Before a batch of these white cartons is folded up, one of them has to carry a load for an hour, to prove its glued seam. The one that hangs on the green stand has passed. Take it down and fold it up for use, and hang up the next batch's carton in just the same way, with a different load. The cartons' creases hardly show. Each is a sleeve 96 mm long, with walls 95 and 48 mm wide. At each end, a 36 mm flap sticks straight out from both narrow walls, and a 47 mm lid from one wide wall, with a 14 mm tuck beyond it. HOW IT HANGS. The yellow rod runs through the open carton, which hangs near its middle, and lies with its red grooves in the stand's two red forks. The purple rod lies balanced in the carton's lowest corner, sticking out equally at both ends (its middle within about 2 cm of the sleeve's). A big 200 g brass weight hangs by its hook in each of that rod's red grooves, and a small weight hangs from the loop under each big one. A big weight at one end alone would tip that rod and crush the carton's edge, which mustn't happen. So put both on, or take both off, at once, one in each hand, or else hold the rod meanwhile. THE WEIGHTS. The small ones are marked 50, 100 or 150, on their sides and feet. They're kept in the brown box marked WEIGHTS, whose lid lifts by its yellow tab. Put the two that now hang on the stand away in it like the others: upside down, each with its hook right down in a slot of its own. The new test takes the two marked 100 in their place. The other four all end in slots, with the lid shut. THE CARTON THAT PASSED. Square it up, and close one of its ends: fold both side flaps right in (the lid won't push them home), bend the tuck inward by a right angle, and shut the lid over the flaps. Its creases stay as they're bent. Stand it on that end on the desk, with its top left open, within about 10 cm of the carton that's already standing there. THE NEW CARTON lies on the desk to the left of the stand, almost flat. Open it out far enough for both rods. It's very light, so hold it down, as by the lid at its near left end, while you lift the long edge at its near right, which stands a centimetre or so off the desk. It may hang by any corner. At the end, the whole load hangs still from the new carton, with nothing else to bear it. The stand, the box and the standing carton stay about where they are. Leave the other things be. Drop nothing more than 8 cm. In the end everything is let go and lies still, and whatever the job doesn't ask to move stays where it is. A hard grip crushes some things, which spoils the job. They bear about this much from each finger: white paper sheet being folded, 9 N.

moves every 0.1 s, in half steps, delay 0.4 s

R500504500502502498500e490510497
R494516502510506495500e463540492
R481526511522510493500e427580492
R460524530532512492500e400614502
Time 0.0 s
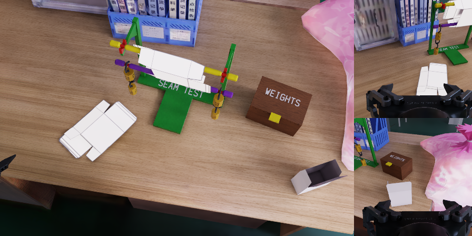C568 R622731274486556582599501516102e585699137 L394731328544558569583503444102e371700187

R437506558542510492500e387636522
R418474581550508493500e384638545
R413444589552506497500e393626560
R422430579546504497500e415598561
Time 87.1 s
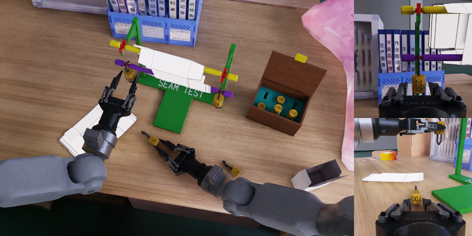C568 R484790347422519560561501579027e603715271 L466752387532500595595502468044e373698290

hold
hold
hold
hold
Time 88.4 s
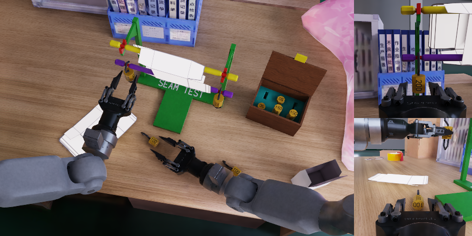C568 R484785345416519551550490586045e605707271 L466752387532500595595502468044e373698290

R636438494536454432500e542370458
R655440505534464430500e535380446
R661442511528474434500e531396440
R649444514523484445500e523416443
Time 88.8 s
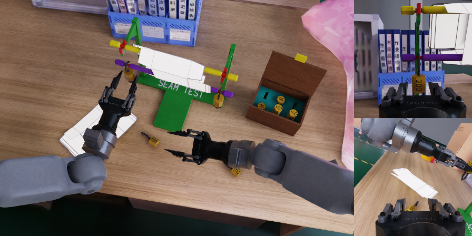C568 R499770340412542523502455589045e613685269 L466752387532500595595502468044e373698290

R619450515518490457500e515440453
R573466508511496473500e508466469
R528484504505500490500e505486486
R506496498
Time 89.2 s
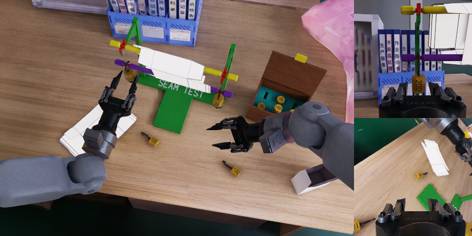C568 R531760342437575517459448575045e619665260 L466752387532500595595502468044e373698290

hold
hold
hold
hold
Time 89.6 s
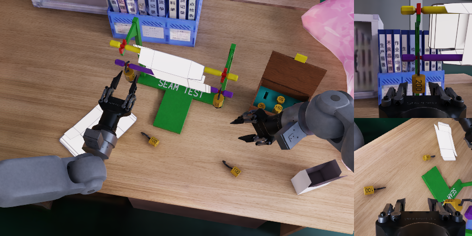C568 R540756343446581520452450572045e621659255 L466752387532500595595502468044e373698290

R511496521502506498500e500504504
R540482576504520496500e497512512
R580462638506542494500e491522525
R612440676506562494500e488532533
R632428675500572500500e486540537
R639426652495578512500e484546539
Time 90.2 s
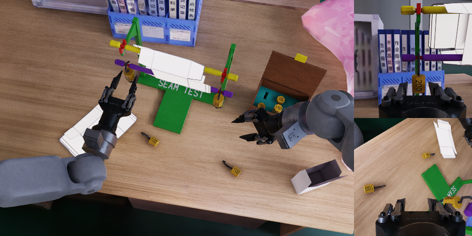C568 R544755348449582524455450574045e620660256 L466752387532500595595502468044e373698290

R635440617487578521500e484546535
R615460578483570527500e484544531
R583476547486554529500e487536523
R547490523491532521500e493524512
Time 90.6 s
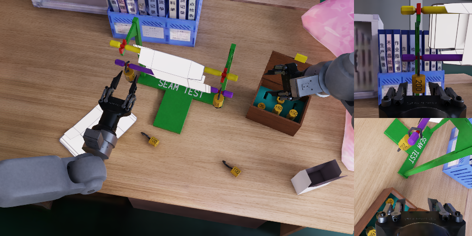C568 R570742381467583544496452588045e618667262 L466752387532500595595502468044e373698290

R519498509496514508500e496512506
R498502504
R494502502
R494502500
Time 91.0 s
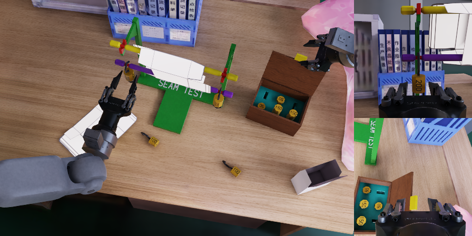C568 R589736392471583548538464585045e616673267 L466752387532500595595502468044e373698290

hold
hold
hold
hold
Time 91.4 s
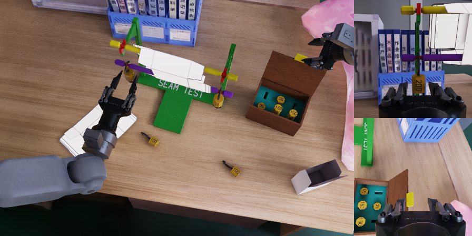C568 R589736392471583548539464585045e616674267 L466752387532500595595502468044e373698290

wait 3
R498512498500500500492
R498524494500500500492
R498532492500500500485
R502530492500500500489
R502530492500500500493
R502530492
R497518484506500498500
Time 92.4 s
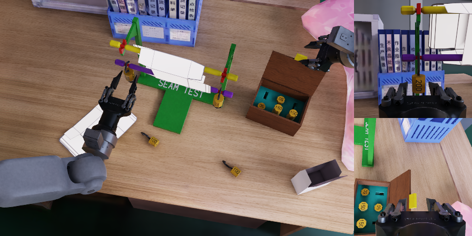C568 R587739391471583548539465585035e616676267 L466752387532500595595502468044e373698290

R493504476510500495500
R488498469510500493500
R486498469512498495500
R484498469512498495500
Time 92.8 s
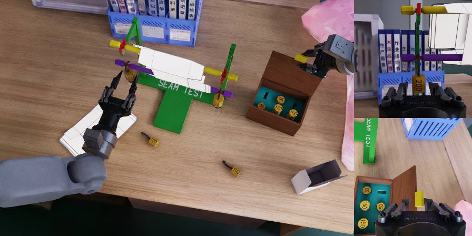C568 R587744390472582550539463584028e618678264 L466752387532500595595502468044e373698290

R488500469510500495500
R484502471510498495500
R486506473510498495500
R486508471510500495500
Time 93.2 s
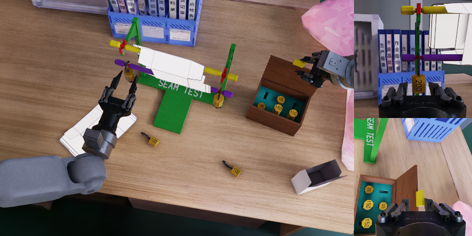C568 R585744385475579556538454581028e623679256 L466752387532500595595502468044e373698290

R486508471512500495500
R486508469512498495500
R486510469510500495500
R488512471510500495500
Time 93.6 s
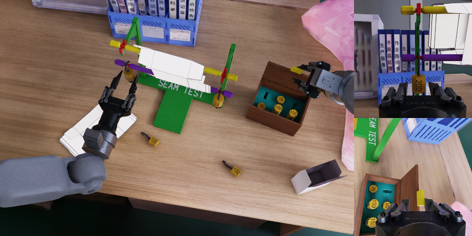C568 R582744380478575562536447577028e627681249 L466752387532500595595502468044e373698290

R486516473510498495500
R490518472510500495500e509500473
R488520473510500495500e509498473
R488518473510500495500
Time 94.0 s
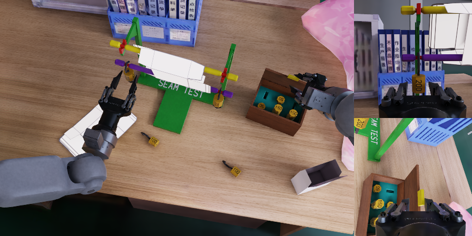C568 R580746375480571568533439572028e630683242 L466752387532500595595502468044e373698290

R491516474510500495500
R495516480
R495518482504500498500
R497518484510500495500
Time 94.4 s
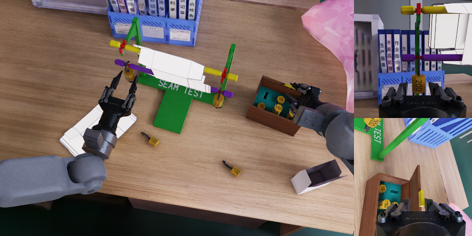C568 R578748371483565574531433567028e631684237 L466752387532500595595502468044e373698290

R493528476510500495500
R493528476510500495500
R491528478508500496500
R493528478508500496500
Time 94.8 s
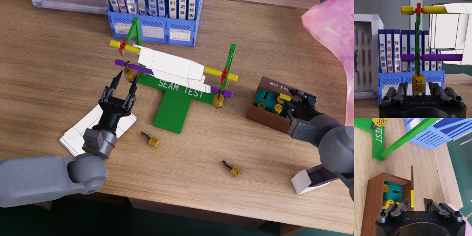C568 R576751368485561577529428563028e632685234 L466752387532500595595502468044e373698290

R495518484506500498500
R499522486506500498500
R499524490510500495500e500500498
R497534486508500496500e500502500
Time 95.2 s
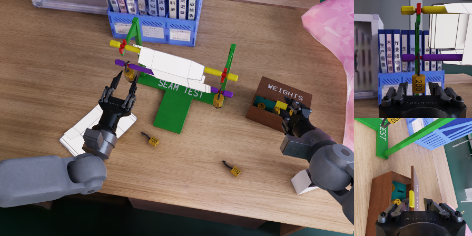C568 R575756364487556582526422557028e632688231 L466752387532500595595502468044e373698290

R495532486508500496500
R493528488510500495500
R491534484508500496500
R493524490506500498500
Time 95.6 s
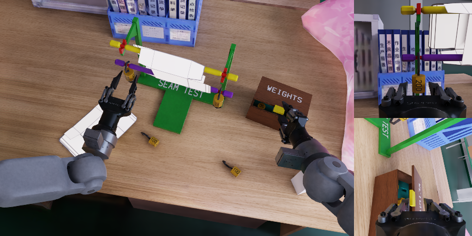C568 R575761362489552585524419553028e632690231 L466752387532500595595502468044e373698290

R496524494506498498500
R498524496508498496500
R500532494508500496500
R500528496508500498500
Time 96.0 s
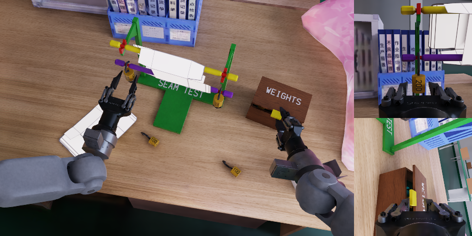C568 R574766360490546588522415547028e632692231 L466752387532500595595502468044e373698290

R502524496504500498500
R501512490
R497502486
R497498484
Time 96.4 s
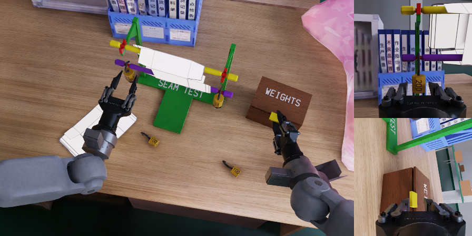C568 R573770360490540591519411542028e631695232 L466752387532500595595502468044e373698290

R499498484
R499498484
R499500484
R499500486
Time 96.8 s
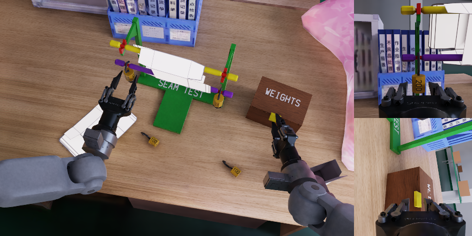C568 R572771358491540591519411541028e631696231 L466752387532500595595502468044e373698290

R501500488e502490500
R501498488e502490500
R501496490
R501496490
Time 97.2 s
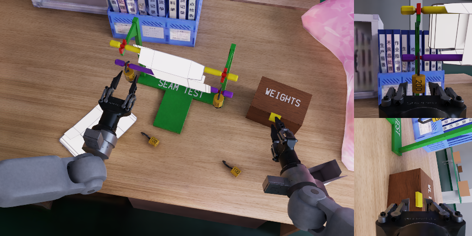C568 R572771356491540591519411541028e632695230 L466752387532500595595502468044e373698290

R501496490
R501496490
R499496490
R499498490
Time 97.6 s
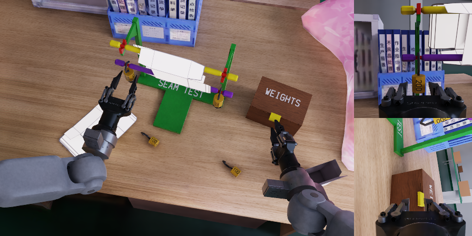C568 R571771353491540591519411542028e632694229 L466752387532500595595502468044e373698290

R499498488
R503500490
R504500494
hold
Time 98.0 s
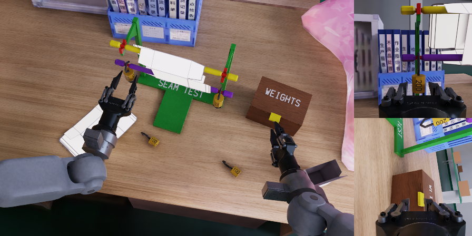C568 R570770352491540591519411541028e632694228 L466752387532500595595502468044e373698290

hold
hold
hold
R500500500502500500520
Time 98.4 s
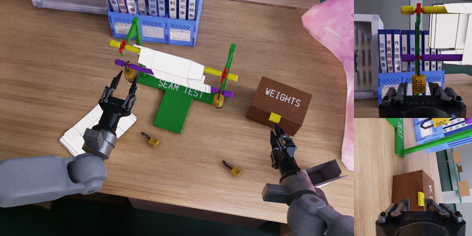C568 R571770351491540591519411541028e632694228 L466752387532500595595502468044e373698290

R500500500502500500520
R500502500500500500514
hold
hold
hold
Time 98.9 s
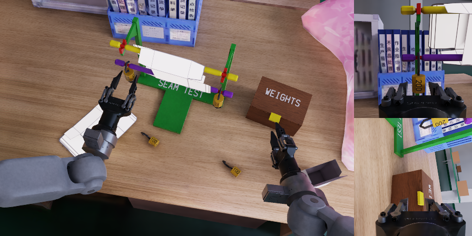C568 R571770351491540591519411541044e632694227 L466752387532500595595502468044e373698290

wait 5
R482498503502500506500e496508506
R436494508507498520500e491530521
R384490511512498537500e480560535
R356484510515502553500e468586542
R356480504514508563500e456606537
